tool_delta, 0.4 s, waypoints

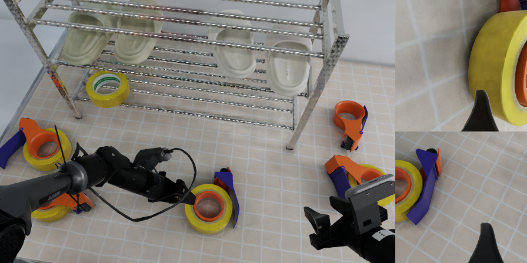R 242 577 198, -27 67 69, 93 0 37, 51. L -38 700 265, 67 74 -4, 70 -65 -29, 55. Camera 768, 0 84 55, 100 0 0

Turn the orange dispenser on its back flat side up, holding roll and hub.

R500500500500500500499 L514512505543516544499
